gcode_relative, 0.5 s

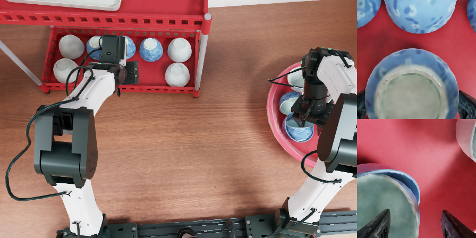R 264 -371 75, -43 -22 -88, -55 -70 45, 45. L 492 191 54, 50 3 -87, 0 -100 -3, 74. Camera 33 38 899, 33 -2 -95, -6 -100 0

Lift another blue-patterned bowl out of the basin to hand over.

T1 G91 G1 X9.5 Y2.5 Z0.1 A0.1 B-0.5 C1.1 S0.0
T2 G91 G1 X-5.2 Y-2.8 Z28.7 A0.0 B-0.8 C0.5 S85.5
